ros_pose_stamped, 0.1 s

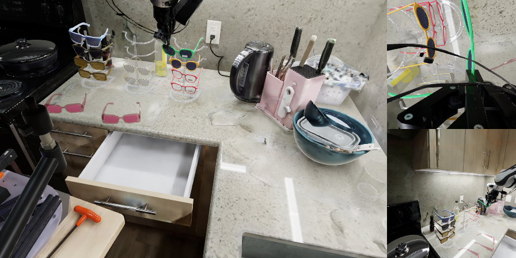R 659 -243 281, 31 10 -95, -95 8 -30, 4. Camera -165 -603 613, 75 22 -63, 32 -95 5
pose: {position: {x: 0.6595, y: -0.2431, z: 0.2809}, orientation: {x: -0.674, y: 0.720, z: -0.069, w: 0.148}}
gripper: {position: 0.0038}

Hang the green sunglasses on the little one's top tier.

pose: {position: {x: 0.6763, y: -0.2399, z: 0.2846}, orientation: {x: -0.674, y: 0.722, z: -0.057, w: 0.143}}
gripper: {position: 0.0000}
